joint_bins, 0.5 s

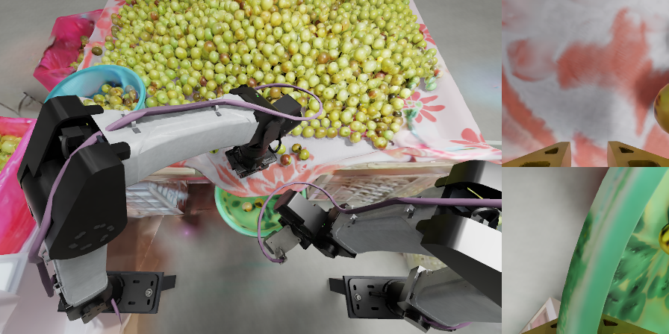R joints 53 106 26 8 4 -80, 172 -99 292, 24 22 -94, 69 65 33, 8. L joints -49 124 96 -62 -8 -76, 288 16 409, 10 9 -99, 45 -89 -4, 18. Camera 54 2 923, 42 1 -91, 2 -100 -1

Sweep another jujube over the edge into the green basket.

131 131 132 128 129 131 0 158 132 140 121 128 139 49
